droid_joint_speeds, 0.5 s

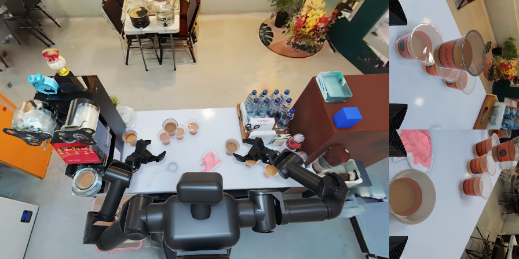R joints -17 -87 51 -112 -59 -3 16, 424 -259 116, 53 64 -55, 77 -64 0, 105. L joints 15 42 10 -134 31 49 -25, 436 216 152, 64 -54 -54, -64 -77 0, 105. Camera -93 27 1328, 47 -2 -88, -4 -100 0

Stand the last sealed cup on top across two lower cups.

[-0.13, 0.42, -0.01, 0.18, 0.19, 0.27, -0.02, 0.02, 0.00, 0.00, 0.00, 0.00, 0.00, 0.00, 0.00, 0.00]
